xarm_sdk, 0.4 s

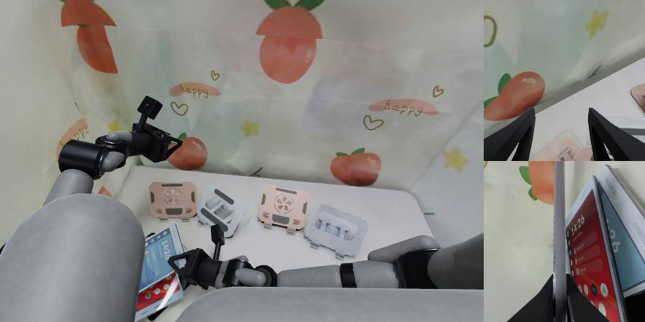R 309 239 76, 31 92 -25, 4 -27 -96, 8. L 565 261 257, 70 -51 -49, -59 -81 0, 47. Base. Camera 66 65 675, 71 1 -71, 1 -100 0
right.set_servo_cartesian([308.7, 239.0, 75.8, -104.6, -6.8, -17.1])
right.set_gripper_position(78)
left.set_servo_cartesian([564.7, 260.5, 256.5, -179.6, -60.6, -36.5])
left.set_gripper_position(440)
base.move(0.0, 0.0, 0.0)

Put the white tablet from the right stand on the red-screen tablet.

right.set_servo_cartesian([308.2, 243.7, 68.3, -107.3, -7.0, -16.5])
right.set_gripper_position(424)
left.set_servo_cartesian([564.6, 260.3, 256.3, -179.6, -60.6, -36.5])
left.set_gripper_position(439)
